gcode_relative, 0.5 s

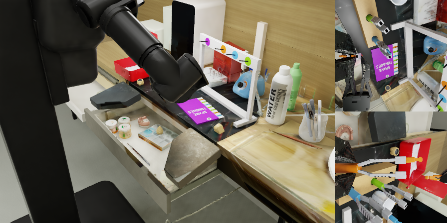R 328 -13 98, 42 75 -50, 90 -30 31, 18. L 325 79 235, 32 -60 -73, -43 -78 46, 4. Camera -380 -1075 737, 49 70 -52, 81 -58 -1

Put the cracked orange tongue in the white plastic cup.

T1 G91 G1 X0.0 Y-0.3 Z0.4 A0.0 B0.0 C0.0 S0.0
T2 G91 G1 X53.5 Y10.8 Z30.5 A0.0 B0.0 C0.0 S0.0
